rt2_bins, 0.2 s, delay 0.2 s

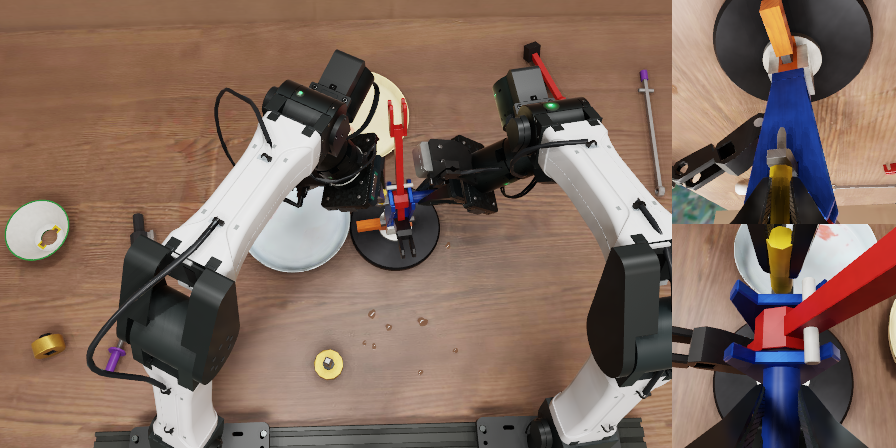R 341 -87 141, -5 69 -72, 100 9 1, 17. L 336 -15 158, -9 -47 -88, 98 -18 0, 10. Camera 36 40 917, 32 1 -95, -2 -100 -1

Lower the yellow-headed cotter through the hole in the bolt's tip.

0 128 128 128 128 128 128 255 128 129 126 129 128 128 201
